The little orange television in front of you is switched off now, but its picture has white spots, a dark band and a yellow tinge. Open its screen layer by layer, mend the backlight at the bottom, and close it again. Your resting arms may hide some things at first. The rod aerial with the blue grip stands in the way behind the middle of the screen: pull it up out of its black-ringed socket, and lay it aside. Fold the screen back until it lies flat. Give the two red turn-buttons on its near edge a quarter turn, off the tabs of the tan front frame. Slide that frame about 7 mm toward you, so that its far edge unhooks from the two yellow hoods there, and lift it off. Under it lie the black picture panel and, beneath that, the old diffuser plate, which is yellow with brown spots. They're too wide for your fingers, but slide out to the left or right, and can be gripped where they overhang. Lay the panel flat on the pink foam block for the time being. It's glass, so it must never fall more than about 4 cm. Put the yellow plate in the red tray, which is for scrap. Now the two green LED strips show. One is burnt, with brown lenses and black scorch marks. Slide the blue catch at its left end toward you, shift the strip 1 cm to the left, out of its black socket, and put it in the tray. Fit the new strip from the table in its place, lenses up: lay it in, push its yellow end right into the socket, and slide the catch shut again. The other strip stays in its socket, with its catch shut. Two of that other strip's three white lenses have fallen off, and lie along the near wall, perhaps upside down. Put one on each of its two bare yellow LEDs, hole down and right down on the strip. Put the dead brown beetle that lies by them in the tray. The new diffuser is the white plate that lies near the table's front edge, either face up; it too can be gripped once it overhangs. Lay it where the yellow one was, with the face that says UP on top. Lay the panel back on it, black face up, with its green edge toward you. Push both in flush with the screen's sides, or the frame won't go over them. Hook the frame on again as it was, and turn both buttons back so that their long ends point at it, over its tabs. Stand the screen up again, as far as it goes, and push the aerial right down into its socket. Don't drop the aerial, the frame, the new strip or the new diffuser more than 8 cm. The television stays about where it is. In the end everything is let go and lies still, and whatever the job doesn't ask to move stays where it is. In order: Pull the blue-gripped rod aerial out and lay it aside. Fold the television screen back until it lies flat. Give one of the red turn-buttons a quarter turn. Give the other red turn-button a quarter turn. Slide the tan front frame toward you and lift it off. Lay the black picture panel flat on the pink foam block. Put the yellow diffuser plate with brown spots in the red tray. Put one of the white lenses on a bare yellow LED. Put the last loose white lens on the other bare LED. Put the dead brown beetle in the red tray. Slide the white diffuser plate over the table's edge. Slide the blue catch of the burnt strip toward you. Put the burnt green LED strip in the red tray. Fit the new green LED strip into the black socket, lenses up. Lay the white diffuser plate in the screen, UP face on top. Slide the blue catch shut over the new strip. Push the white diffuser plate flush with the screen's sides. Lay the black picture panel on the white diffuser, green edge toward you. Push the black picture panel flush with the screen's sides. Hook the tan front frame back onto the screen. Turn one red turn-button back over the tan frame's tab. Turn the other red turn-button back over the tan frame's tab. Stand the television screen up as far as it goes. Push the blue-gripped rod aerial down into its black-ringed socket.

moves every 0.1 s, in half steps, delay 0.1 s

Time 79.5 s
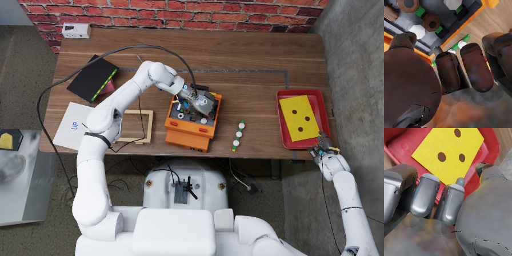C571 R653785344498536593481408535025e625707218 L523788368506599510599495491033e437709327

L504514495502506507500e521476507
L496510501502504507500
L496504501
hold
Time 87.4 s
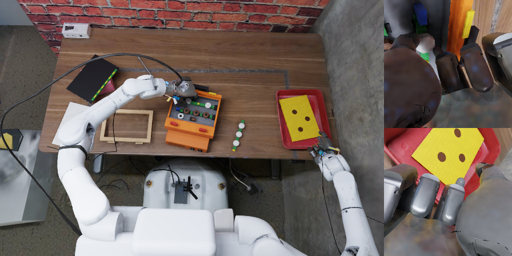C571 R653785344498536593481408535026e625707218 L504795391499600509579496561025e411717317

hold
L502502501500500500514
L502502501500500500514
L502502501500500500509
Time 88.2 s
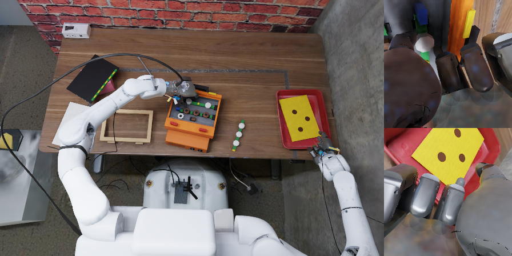C571 R653785344498536593481408535026e625707218 L505795391498600509579496561033e411716317

L501464503
L501454504
L499446504
L498462506
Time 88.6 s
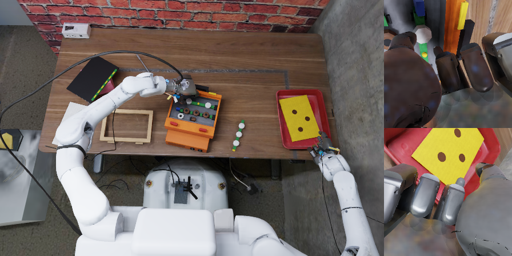C571 R653785344498536593481408535026e625707218 L505789390498600508579496561033e410715317

L499482504
L498496499
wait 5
L495500490502514501500
L488502477502528501500
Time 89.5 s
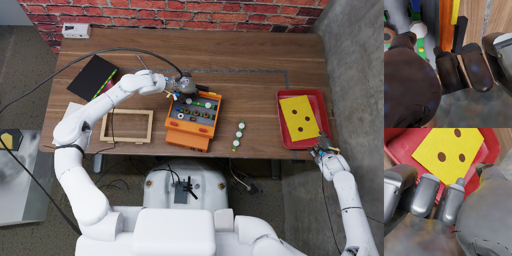C571 R653785344498536593481408535026e625707218 L505786390499600509582495558033e410712318

L483506474501534503500
L483506474501534503500
L485504474499532502500
L485504474499532502500
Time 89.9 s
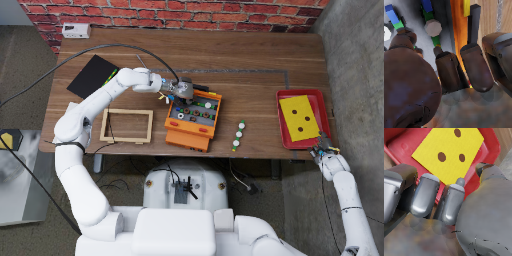C571 R653785344498536593481408535026e625707218 L501787384500599510593496536033e412709320

L485504474501534503500
L488504473499534502500
L495500484500518500500
L496500486500516500500
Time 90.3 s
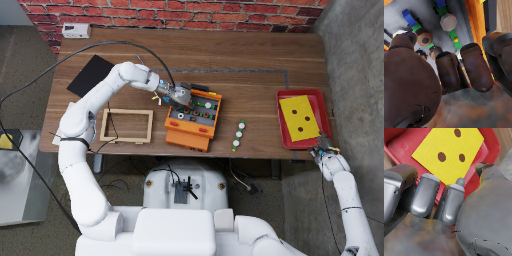C571 R653785344498536593481408535026e625707218 L499788379501599511598497517033e417706323

L493504483500520500500
L494502481499520502500
L499500491499512502500
L499500491500510500500
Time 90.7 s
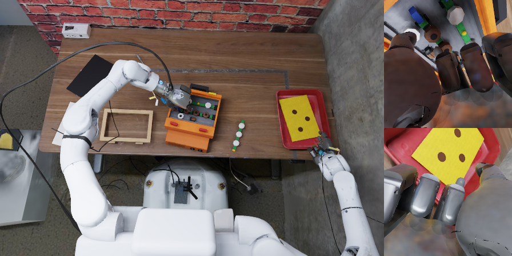C571 R653785344498536593481408535026e625707218 L497788376502599510600498505033e419705324

L497502491500512500500
L494504485499514502500
L496502486499514502500
L497502489502512501500e508480507
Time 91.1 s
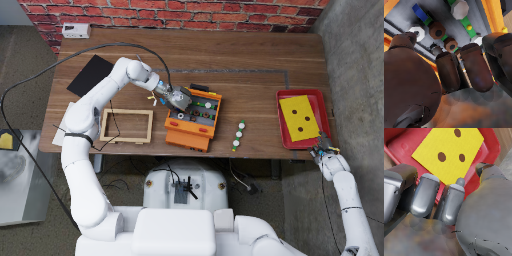C571 R653785344498536593481408535026e625707218 L496789373502599510600498495033e421703325

L497502495500506500500e503484503
L494502500
hold
hold
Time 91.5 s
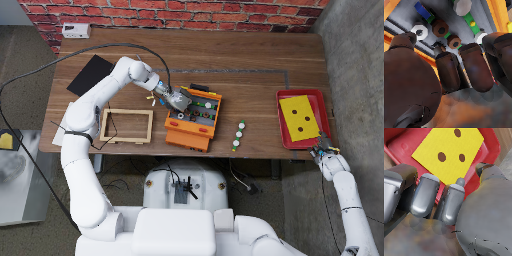C571 R653785344498536593481408535026e625707218 L496789373503599510600498492033e422701326

hold
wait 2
R474498510508492501513 L500510500502502501500
R446496523516484501513 L500522500
R434498523518482502507 L502528501
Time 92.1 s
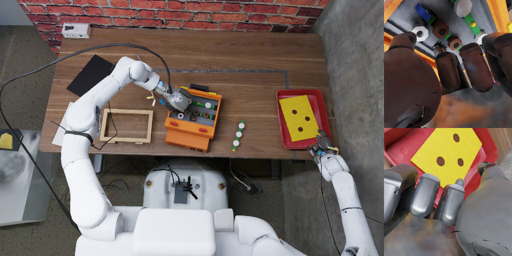C571 R649784346494532595480407530034e625707217 L496790373502599511600499492033e423701326

R434498523520482502500 L501530498498502499500
R433494526524480504500 L501528498
R445496520518484502500 L503522499
R447494521518482502500 L503518499
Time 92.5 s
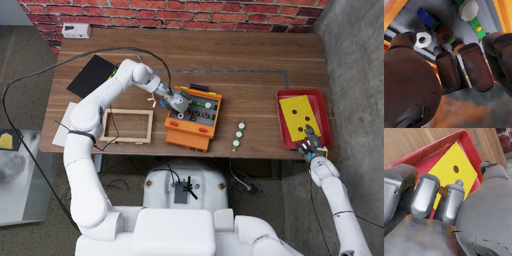C571 R635784351480516597478403512037e624710215 L496795373503599510600498490033e425703326

R439488526525478502500 L500516500
R456494517518484502500 L500512500
R457496516519484500500 L501512498
R448488523525478500500 L503514499
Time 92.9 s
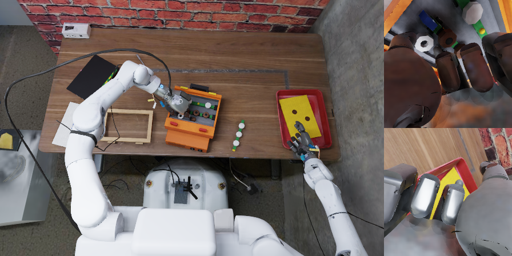C571 R625781356467501594478403494037e623712215 L496797373503599510600498491033e426704326

R462494515516484501500 L501512498
R463494515515484499500e496524507 L501508498500502500477
R450484524524478497500e496530513 L500504500500502500477
R441482525530474499500 L502502501500500500490
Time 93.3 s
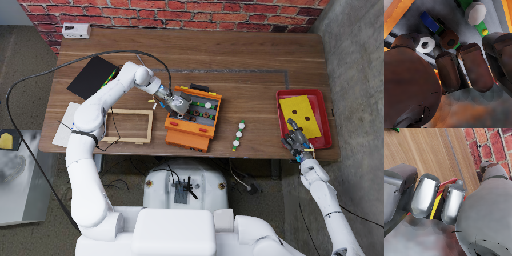C571 R616779359455490589480404479037e623715217 L496798373503599510599498490025e426705326

R444486524530474499500 L502502501500500500490
R446486524528472499500 L500502500500500500490
R446484523528472499500
R448482523528472497500 L500490500
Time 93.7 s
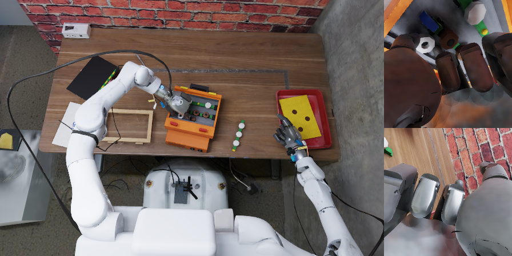C571 R604776363438473574486411456037e623720223 L496798373503599510599498490025e427705326

R448484523528472497500 L500478500
R448482523528472499500 L499452502
R450480524530472499500 L501432503
R451478522530472497500 L501452504
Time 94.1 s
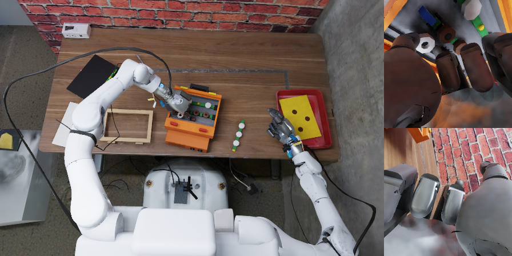C571 R593772366425461553496422437037e622728233 L496793372502600509599499490025e425703326

R452476524530474497500 L501480504
R452474524530474499500
R451474522530472499500
R451474522528472499500
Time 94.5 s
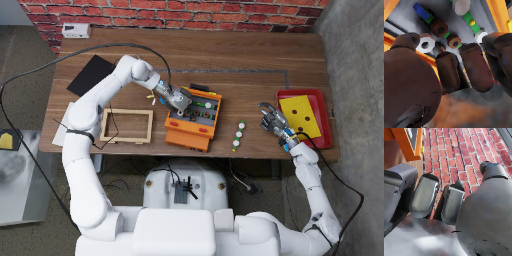C571 R583769368416454528509436423037e617738245 L496789373503599510599498490025e424700326

R452472524528472497500
R455474521528474499500
R462476519523480499500
R469482517517484499500
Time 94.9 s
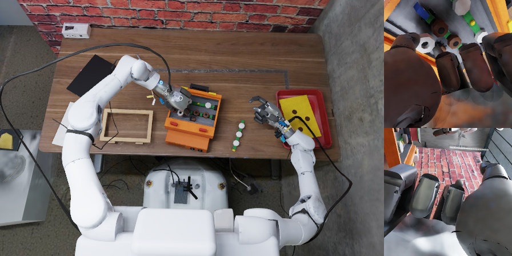C571 R574765371412453503524451416037e611745259 L496789373503599510599498490025e424700326

R483486513511490499500
R486488510508492501500 Le499488502
R484490505509492499500 Le499488502
R481492506511490499500 L494500504
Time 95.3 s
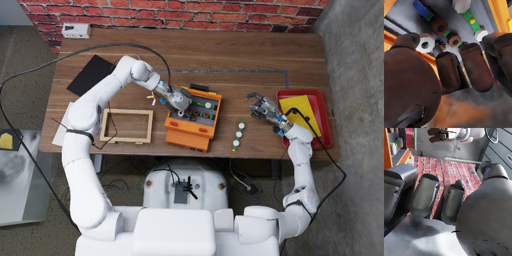C571 R570762372412454491531458415037e606747269 L496789373503599510599498490025e424700326

R483490507508492501500
R484490510508492501500
R485492506509492499500
R485492508508494501500
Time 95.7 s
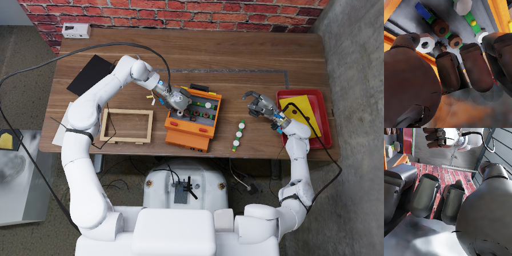C571 R567761372412455484535462414037e604747274 L495789373503599510599498490025e424699327

R490492505
R494496504
hold
hold
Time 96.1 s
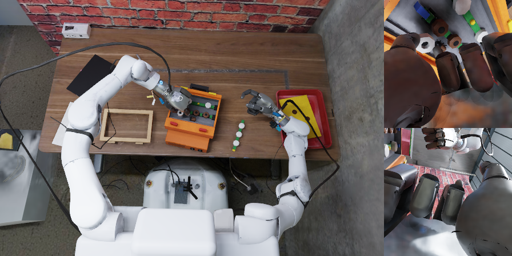C571 R566761373413455481537464414037e602747277 L496789373503599510599498490025e424699327

hold
hold
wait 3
L508484502498492487490
L513466504495484475490
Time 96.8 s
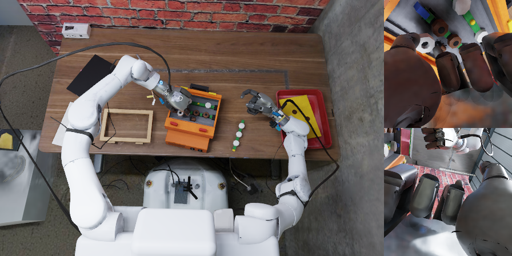C571 R566760373413455481537465414037e602747278 L496788373504599510599497490025e423699326

L510460508495478471490
L510462508493478470490
L511462506493480468490
L511462504493480468490
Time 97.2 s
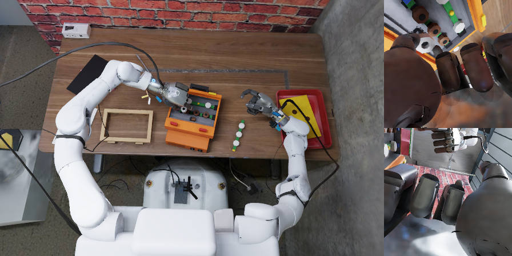C571 R566760373413455481537465414037e602747278 L500779374523597508597476504025e414702322

L512462502493480468490
L510464503493480470490
L510464503493480470490
L510464503493480470490
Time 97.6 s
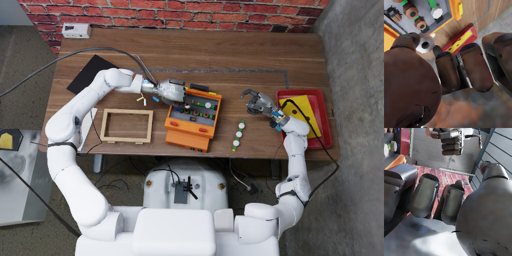C571 R566760373413455481537465414037e602747277 L504769376546588509586453521025e404707316

R472498503 L510470501493482475490e466538464
R441498508 L508476501495484477490e471536465
R429500504 L509476499494486479490
R429502504e499506491 L506476500496486480490
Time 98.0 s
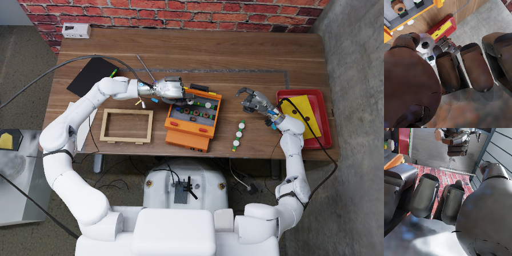C571 R559760375412455481536465414037e601748276 L506763377558581512575442531025e399712311

R427500506499500502500e496506494 L508474501496486480490
R431500505 L509476499494488479490
R430496507499498502500 L509478499494488479490
R429498506 L508478501496486480490
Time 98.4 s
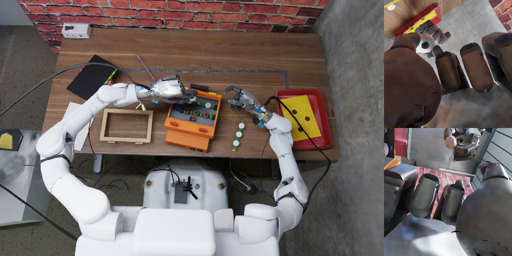C571 R544759377413455482536465414037e600750275 L508757378569571516561432540025e396716306

R433498506501498504500 L509480499495488482490
R459498503 L505488497495492488490
R467498506 L503490499497494491490e495524482
R468496507 L502488501497494491490e495524482
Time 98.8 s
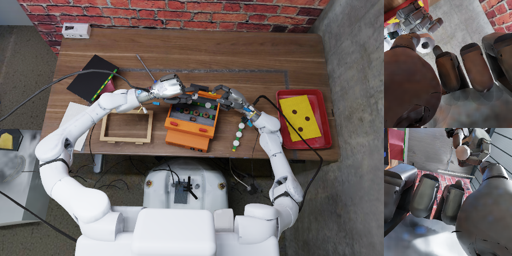C571 R534759378414453481538466414037e597752276 L510753378574565519552427545025e394719303

R465494503 L504488499497494491490
R472498503 L505492497499494491490
R480498504 L503494499498496493490
R482498503 L501496498497496495490
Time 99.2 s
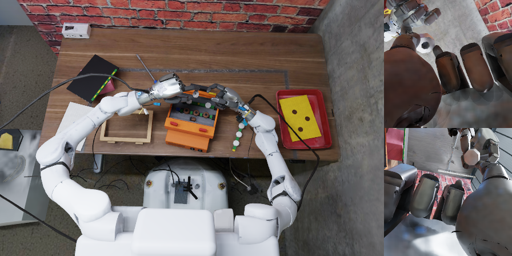C571 R528759379414453481538466414037e595753277 L511751378577560521546425548025e394722301

R484498503 L502494501499496496490
R482498503 L500494500499498496490
R484496503 L500494500497498495490
R487496502 L500494500e501516490
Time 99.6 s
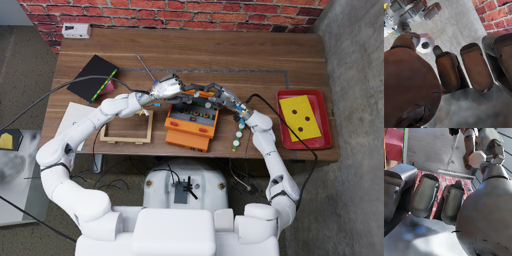C571 R526759380414453481538466414037e594753277 L511750378578558522543424549025e393723300

R494498500 Le501514490
hold
hold
hold
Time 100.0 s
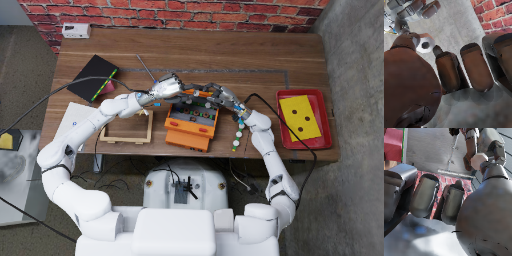C571 R524759380414453481538466414037e594754277 L511749379579557523541424549025e394725299

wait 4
R484490499499502502500
R468478496
R459474489501502503500
R461476490501502503500
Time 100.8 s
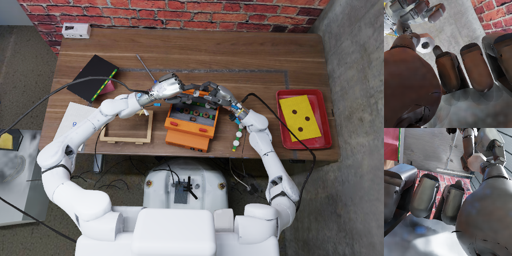C571 R520755380414452482537467413037e594754276 L511749378579557522542424550025e394725299

R471484491
R479488493
R487492496
R487494496
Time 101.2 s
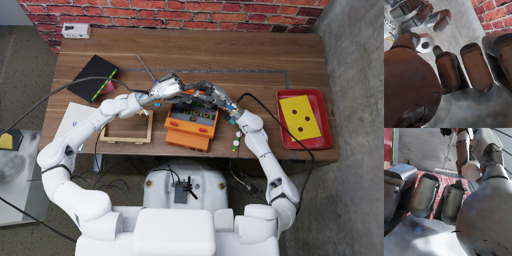C571 R515751379415451482537468413037e594755274 L511749378579557522542424550025e394725299

R493498496
R497502497
R501504498498500499473
R502504501498500499473
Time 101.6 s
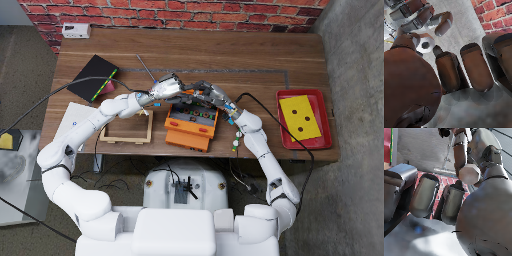C571 R513750378415451482537468413026e595755274 L511750379578558523542424550025e394725299

R502506501498500499489
R502506501498500499489
R502506501498500499489
R502506501
R502506501
R502506501
R502506501
R502504501
R502504501
R502504501
R501504503
R501504503
R501504503
R501504503
R501504503
R501504503 L502500501501498498519
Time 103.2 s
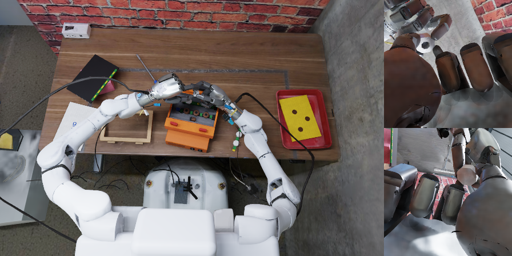C571 R513750378415451482537467413026e595755274 L511750378578558522542424550025e394725299

R501504503 L502500501501498498519
R500506500 L500500500500500500511
L494510506
L493510508
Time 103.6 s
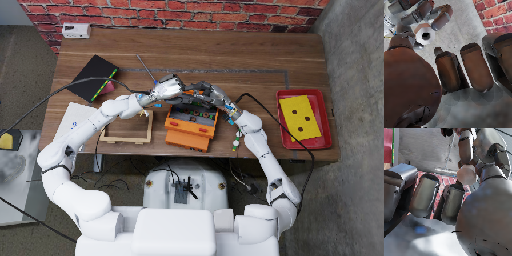C571 R514751378414451483537466413026e595755274 L512748377580556522541423549037e394725299

L492510510
L492512510
L492512510
L475496505
